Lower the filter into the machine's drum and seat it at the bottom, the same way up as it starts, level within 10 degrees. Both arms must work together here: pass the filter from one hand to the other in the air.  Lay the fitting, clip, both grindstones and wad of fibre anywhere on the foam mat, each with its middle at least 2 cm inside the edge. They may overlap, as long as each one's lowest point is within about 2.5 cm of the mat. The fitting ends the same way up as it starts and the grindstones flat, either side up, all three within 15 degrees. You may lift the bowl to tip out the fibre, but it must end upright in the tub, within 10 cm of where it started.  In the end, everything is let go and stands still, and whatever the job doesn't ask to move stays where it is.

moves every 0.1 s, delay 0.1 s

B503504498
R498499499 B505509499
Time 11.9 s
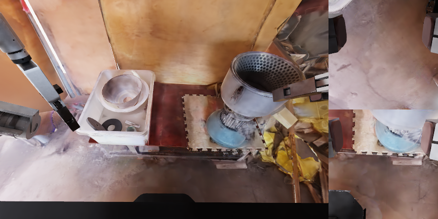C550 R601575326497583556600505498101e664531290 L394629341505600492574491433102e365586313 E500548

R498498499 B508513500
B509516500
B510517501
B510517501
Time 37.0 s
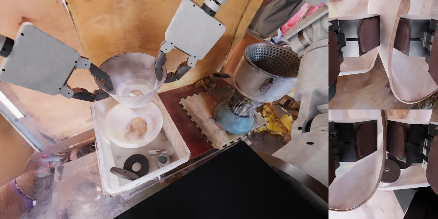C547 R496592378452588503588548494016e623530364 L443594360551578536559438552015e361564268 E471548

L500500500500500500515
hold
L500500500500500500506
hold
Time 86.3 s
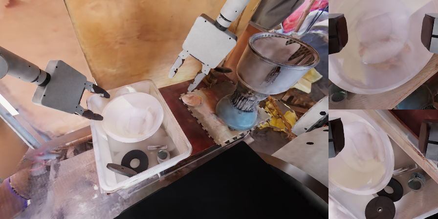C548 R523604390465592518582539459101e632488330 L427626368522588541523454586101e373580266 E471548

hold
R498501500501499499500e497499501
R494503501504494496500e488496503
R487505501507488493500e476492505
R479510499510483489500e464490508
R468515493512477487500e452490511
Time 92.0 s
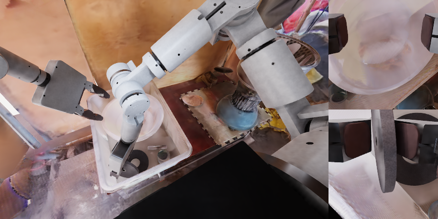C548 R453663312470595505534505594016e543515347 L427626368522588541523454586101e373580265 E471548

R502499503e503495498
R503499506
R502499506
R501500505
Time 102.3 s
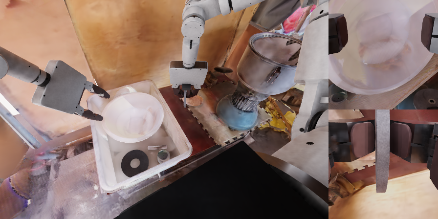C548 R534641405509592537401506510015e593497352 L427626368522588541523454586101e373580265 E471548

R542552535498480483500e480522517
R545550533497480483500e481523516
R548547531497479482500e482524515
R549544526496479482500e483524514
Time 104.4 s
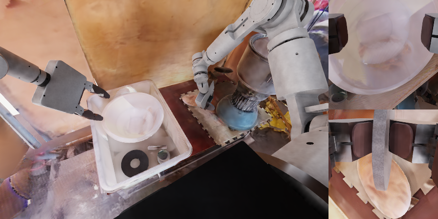C548 R585690437534583543448555435015e574524368 L427626368522588541523454586101e373580265 E471548

R498506497
R494508493
R493509491
R493509491e482505497
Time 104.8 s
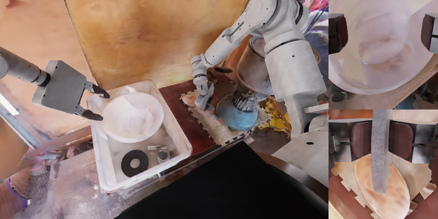C548 R585693436535583543447556436015e572527368 L427626368522588541523454586101e373580265 E471548

R492509492e481505496
R493508492
R494507493
R495509494
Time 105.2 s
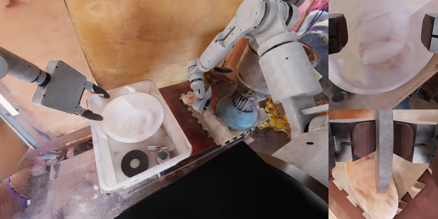C548 R581697433535583543447555436015e566529367 L427626368522588541523454586101e373580265 E471548

R495511494
R494512494
R494512495e484510497
R495512495e482510496
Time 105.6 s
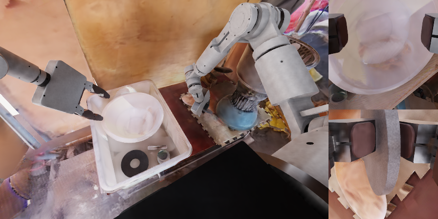C548 R579702429535583543447555435015e562532367 L427626368522588541523454586101e373580265 E471548

R496511495
R496510495
R498506498
R499502500
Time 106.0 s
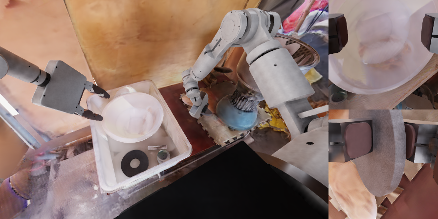C548 R577706427535583543447555435015e557536365 L427626368522588541523454586101e373580265 E471548

R499502500500500500526
R500504500500500500526
R500504500500500500537
R500502500500500500529e491502497
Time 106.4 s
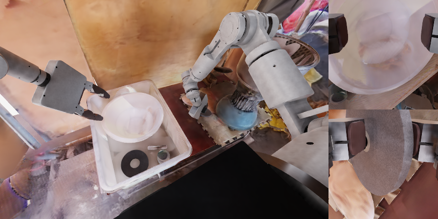C548 R576707427534583543447555435052e556537365 L427626368522588541523454586101e373580265 E471548

R496500496500500500538e487500494
R492499491500500499529
R494499493500500500509
R495497493
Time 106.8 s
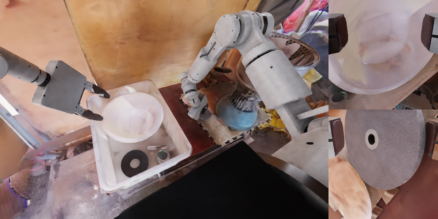C548 R575708426535583543448556435101e552537363 L427626368522588541523454586101e373580265 E471548

R493495491
R492494490e487494491
R492494491e486494491
R494495494
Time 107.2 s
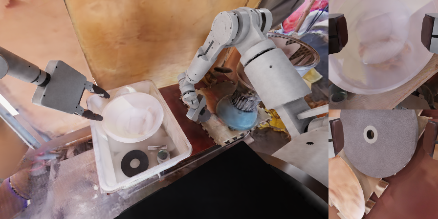C548 R572706422535583543448555435101e549534361 L427626368522588541523454586101e373580265 E471548

R497492497
R498488497
R498487497
R498487497
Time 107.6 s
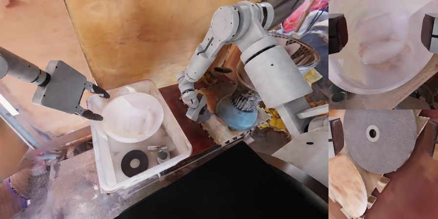C548 R571702420535583543448556436101e548531359 L427626368522588541523454586101e373580265 E471548

R498486497
R498486497
R498487497e498488494
R499490498e497491494
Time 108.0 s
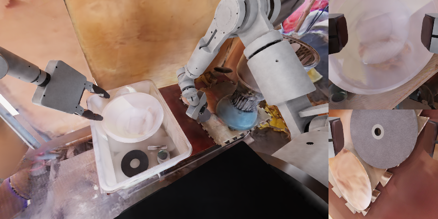C548 R570696419535583543447555435101e548525358 L427626368522588541523454586101e373580265 E471548

R499495499
hold
hold
hold
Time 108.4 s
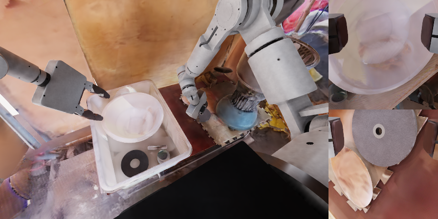C548 R570694418535583543448555435101e548523356 L427626368522588541523454586101e373580265 E471548

hold
R496497501501502501500e500499499
R486487505504507504500e502493498
R473474507507513508500e506485495
R460462508510519513500e509477493
R451451506511523516500e512472490
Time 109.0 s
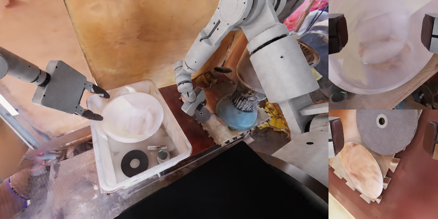C548 R563686419535583544434555449101e549518355 L427626368522588541523454586101e373580265 E471548

R445442500511525518500e515469488
R442434492511528520500e518466486
R442430485509529521500e519466484
R444428477507527521500e521467482
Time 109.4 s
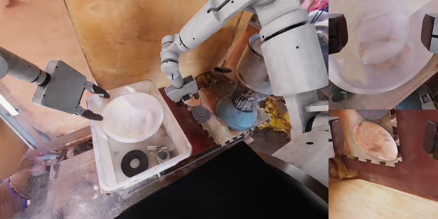C548 R540660417530584545408538491101e556505349 L427626368522588541523454586101e373580265 E471548

R450429470506525520500e522469482
R456432464504523519500e521472482
R463439464502520516500e519476483
R472449467501516513500e516482486
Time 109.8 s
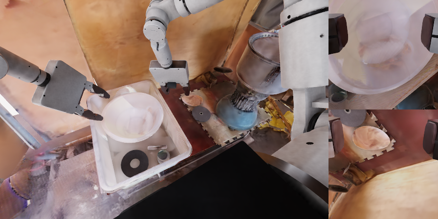C548 R520631404522588541405510530101e564493342 L427626368522588541523454586101e373580265 E471548

R481463474500511510500e513487490
R489477484500506505500e508492493
R495491495e502498498
R499499500
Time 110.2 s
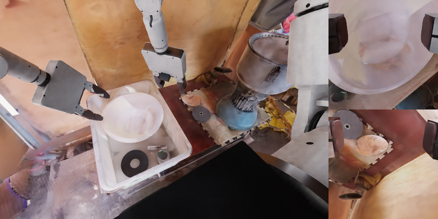C548 R513617395517591539410498544101e569488338 L427626368522588541523454586101e373580265 E471548

hold
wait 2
R499500499e502500501
R497502498500502502500e501501501
R495504496500504503500e499501501
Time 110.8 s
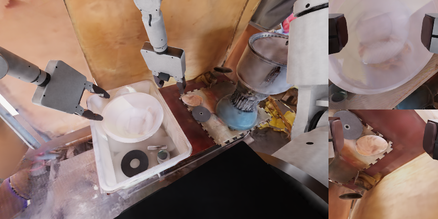C548 R512617394517591539411497545101e568488338 L427626368522588541523454586101e373580265 E471548

R493505494500505503500e496503501
R490507492500507504500e494504501
R488508491501509505500e492504501
R485510489501510505500e491505502
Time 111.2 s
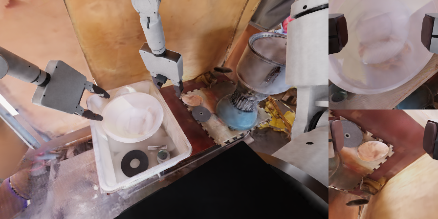C548 R509619392515591538416492554101e567489339 L427626368522588541523454586101e373580265 E471548

R484512486500511506500e490507502
R482513484500512507500e491506502
R481513482500514508500e490507502
R480515480500515508500e489508503
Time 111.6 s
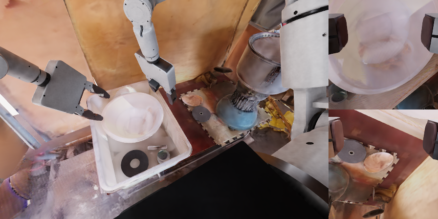C548 R501624386513592536429483568101e563491340 L427626368522588541523454586101e373580265 E471548

R480515479499515508500e488509503
R479516477499516508500e488509502
R479516475499518508500e486510502
R479517472498518508500e487510502
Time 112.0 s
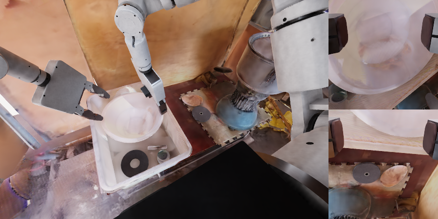C548 R492630377509594533452476584101e558495341 L427626368522588541523454586101e373580265 E471548

R479517471498518508500e488510502
R479517471497518508500e488510502
R479517469497518508500e488510502
R480515469497519507500e488511501
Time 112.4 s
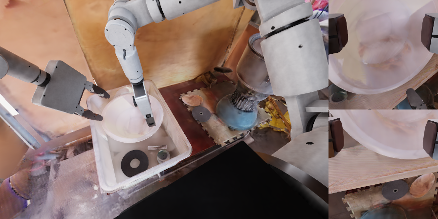C548 R483637364505596527482474595101e552499341 L427626368522588541523454586101e373580265 E471548

R481515467496518507500e488511501
R482515468496518507500e490510501
R484514467496518506500e489511501
R485512468496517505500e489511500
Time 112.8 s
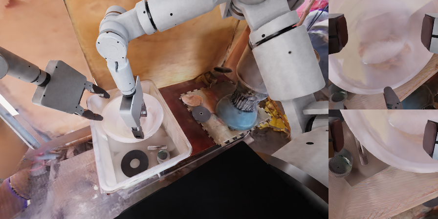C548 R474644350501598521513479597101e548504342 L427626368522588541523454586101e373580265 E471548

R486511469495516504500e489511500
R487511470495516504500e490510500
R488510471496515504500e491509500
R490508473496513503500e492509499
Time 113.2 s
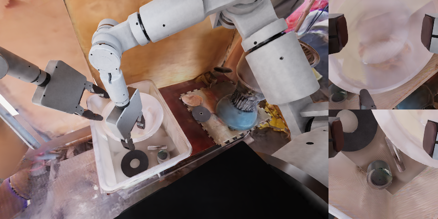C548 R468648337499599514539487591101e543508342 L427626368522588541523454586101e373580265 E471548

R491507476496512502500e493508499
R493506480497510502500e493507499
R494505482497508502500e495506500
R495504485498507501500e495505500
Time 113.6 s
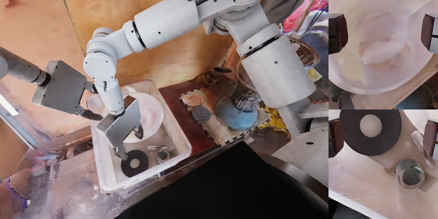C548 R464651328497600509555494583101e540511342 L427626368522588541523454586101e373580265 E471548

R497503490499505500500e496504499
R499502493e498502500
R499501498e500500501
hold
